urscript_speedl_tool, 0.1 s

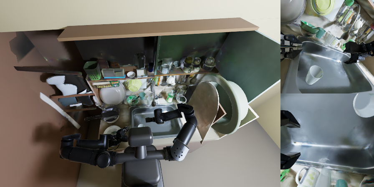R 173 1152 576, 6 83 55, -13 -54 83, 62. L -152 1085 422, 51 36 78, 35 75 -57, 4. Camera 1343, -1 78 63, 100 1 0

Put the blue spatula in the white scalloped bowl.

speedl(in_tool([0.000, 0.000, 0.000, 0.00, 0.00, 0.00]), a=5) # right
rq_move(105) # right
speedl(in_tool([-0.026, 0.037, 0.010, 0.05, 0.04, 0.00]), a=5) # left
rq_move(255) # left
